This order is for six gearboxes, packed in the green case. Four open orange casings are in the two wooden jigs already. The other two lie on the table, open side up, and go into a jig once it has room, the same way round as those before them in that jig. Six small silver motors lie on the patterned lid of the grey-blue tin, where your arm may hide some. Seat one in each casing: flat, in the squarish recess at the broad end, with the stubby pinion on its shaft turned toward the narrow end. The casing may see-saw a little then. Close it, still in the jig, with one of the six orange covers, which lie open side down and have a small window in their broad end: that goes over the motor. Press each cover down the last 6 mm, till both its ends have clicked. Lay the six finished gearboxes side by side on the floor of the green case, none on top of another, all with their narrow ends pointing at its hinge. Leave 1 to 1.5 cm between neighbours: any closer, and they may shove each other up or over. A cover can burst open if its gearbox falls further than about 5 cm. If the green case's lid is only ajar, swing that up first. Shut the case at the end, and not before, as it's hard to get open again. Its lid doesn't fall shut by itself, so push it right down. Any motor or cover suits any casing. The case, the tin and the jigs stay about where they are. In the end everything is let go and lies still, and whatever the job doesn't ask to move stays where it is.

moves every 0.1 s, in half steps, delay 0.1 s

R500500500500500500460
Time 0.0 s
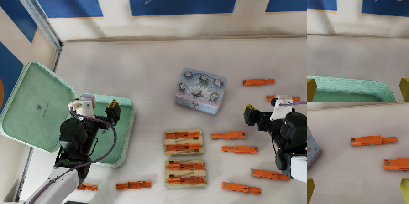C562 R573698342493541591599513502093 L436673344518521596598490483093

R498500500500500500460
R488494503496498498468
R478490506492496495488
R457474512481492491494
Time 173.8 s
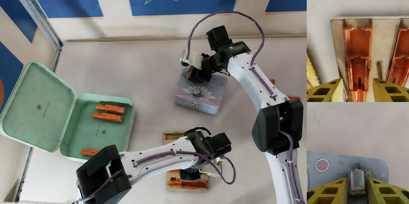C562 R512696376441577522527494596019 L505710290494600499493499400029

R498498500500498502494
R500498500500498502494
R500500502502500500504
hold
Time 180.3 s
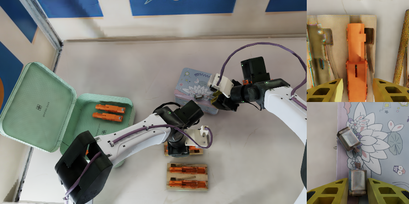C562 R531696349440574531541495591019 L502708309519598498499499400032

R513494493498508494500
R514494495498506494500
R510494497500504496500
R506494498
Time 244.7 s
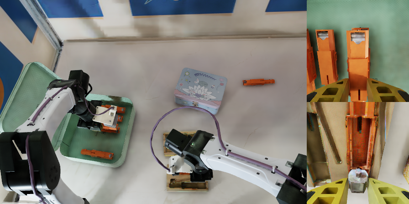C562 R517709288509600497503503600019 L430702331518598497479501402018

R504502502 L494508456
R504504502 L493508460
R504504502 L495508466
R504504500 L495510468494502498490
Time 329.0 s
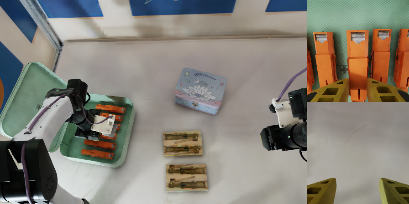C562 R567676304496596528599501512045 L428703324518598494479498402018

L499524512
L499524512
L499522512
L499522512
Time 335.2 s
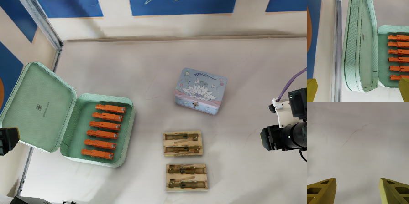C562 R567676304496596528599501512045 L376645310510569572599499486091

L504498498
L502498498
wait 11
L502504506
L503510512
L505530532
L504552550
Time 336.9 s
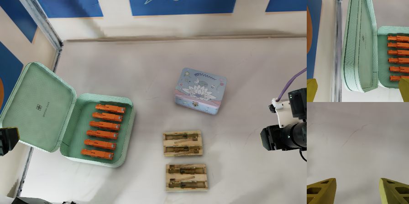C562 R567676304496596528599501512045 L377645311510568572599500486091

L522546546494498500500
L533524535492496503500
L555492514491496507500
L576478498489496507500
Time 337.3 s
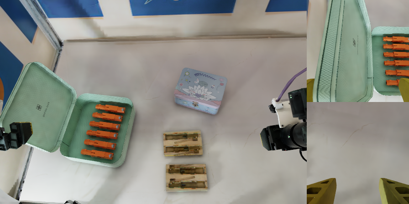C562 R567676304496596528599501512045 L384649317513570570598500482091

L593484488484498503500
L603494482480498500500
L607510477476496496500
L602520476474494496500
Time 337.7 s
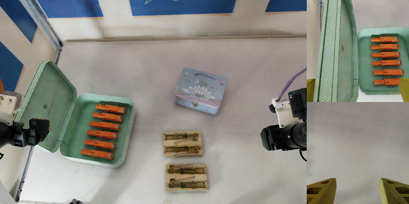C562 R567676304496596528599501512045 L403644315514573567597504476091

L598534476474490498500
L592546476472488498500
L586560475472486500500
L576568478472482502500
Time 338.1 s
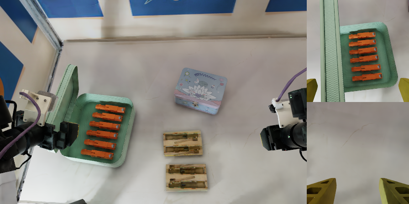C562 R567676304496596528599501512045 L423646311519579559595501468091

L569578482474480506500
L563580487479478508500
L556584496485478509500
L552584504491478509500
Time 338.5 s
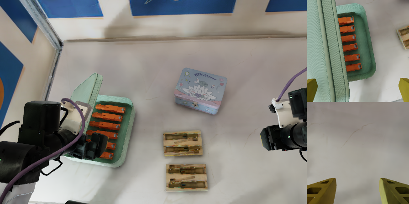C562 R567676304496596528599501512045 L439658305519587545593498464091

L547588512499480508500
L547592516504482506500
L544598521508484503500
L540600523512486501500
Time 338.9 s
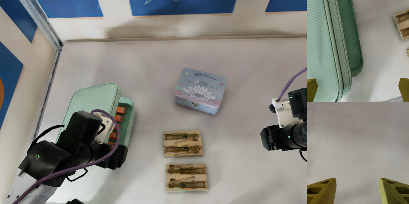C562 R567676304496596528599501512045 L448673301516591538593499463091

L532590529516488499500
L527580532518490499500
L521560534520490498500
L517546533518492499500
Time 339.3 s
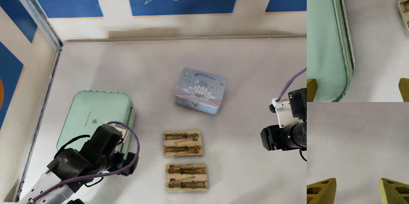C562 R567676304496596528599501512045 L452688300515591538593499464091

L511534531516492499500
L506528528514492499500
L504526522510492501500
L503526516508494501500
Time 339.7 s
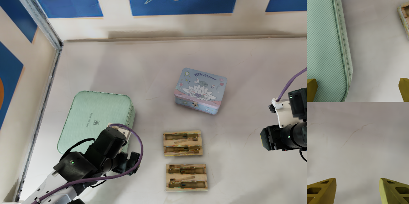C562 R567676304496596528599501512045 L453690302517589543594499465091

L501526512504494504500
L501526510502496504500
L501528508502496504500
L501526508502496504500
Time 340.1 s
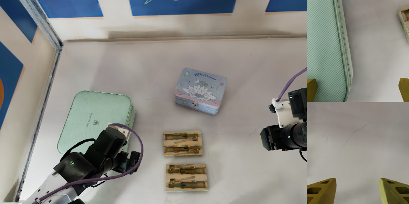C562 R567676304496596528599501512045 L453690303517588544594500466091

L500524506
L500524504
L500524504
L500518504
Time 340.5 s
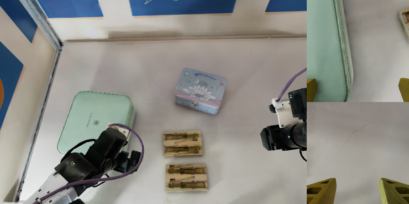C562 R567676304496596528599501512045 L453690304516588545594500466091

L500512502
L500492502
L500472500500500502500
L512452503496490502469
L525432506496480502469
L547422514494458502483
L552428518493438507500
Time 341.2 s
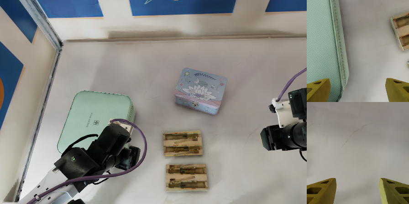C562 R567676304496596528599501512045 L459681304516589543595497470061

L537444517493436509500
L517458515497438510500
L489476507501454512500
L478486504503470512500
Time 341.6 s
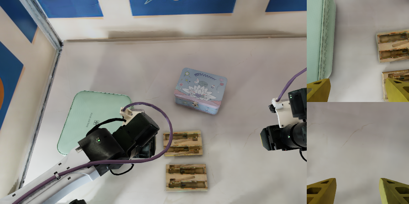C562 R567676304496596528599501512045 L469673307506591542600496493061

L474494502503482512500
L478494506505488512500
L485492507505492510500
L487492509507492509500
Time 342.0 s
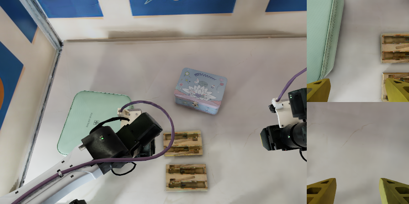C562 R567676304496596528599501512045 L467673306502591541600498499061

L491494509505494508500
L495496506504498506500
L496498502
hold
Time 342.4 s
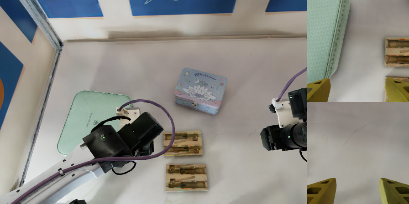C562 R567676304496596528599501512045 L466673307498590543600501502061

hold
hold
hold
hold
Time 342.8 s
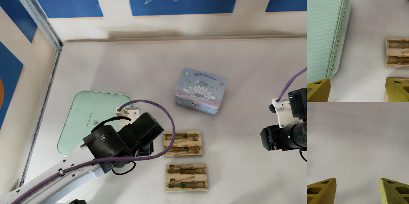C562 R567676304496596528599501512045 L465673307498590544600501502061

hold
hold
hold
hold
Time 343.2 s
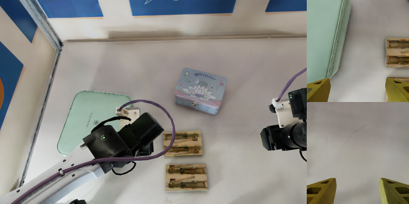C562 R567676304496596528599501512045 L465673307498590544600501502061

hold
hold
hold
hold
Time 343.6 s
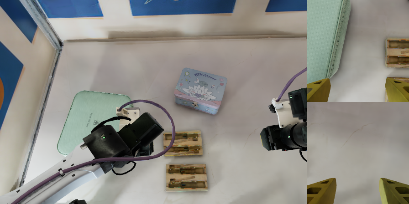C562 R567676304496596528599501512045 L465673307498590544600501502061

hold
hold
hold
hold
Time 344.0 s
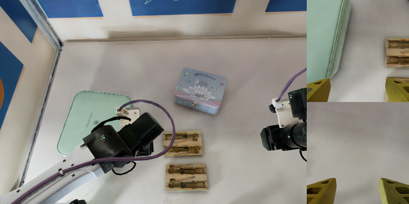C562 R567676304496596528599501512045 L465673307498590544600501502061

done
